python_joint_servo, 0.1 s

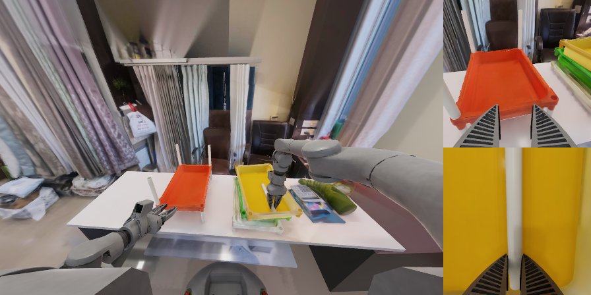R joints 8 -17 -113 -20 115 -76 -3, 392 -285 152, -11 -1 -99, 2 -100 0, 20. L joints 113 12 -22 -136 -11 35 -25, 306 291 255, 84 -22 -50, -26 -97 0, 51. Base. Camera -117 25 822, 89 0 -46, 0 -100 0
right.servo_j([0.132, -0.298, -1.976, -0.357, 2.002, -1.321, -0.057])
right.gripper.move(0.020)
left.servo_j([1.968, 0.208, -0.381, -2.377, -0.190, 0.606, -0.444])
left.gripper.move(0.051)
base.move(0.000, 0.000, 0.000)

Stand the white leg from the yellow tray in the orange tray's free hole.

right.servo_j([0.139, -0.277, -2.027, -0.329, 2.002, -1.319, 0.002])
right.gripper.move(0.000)
left.gripper.move(0.052)
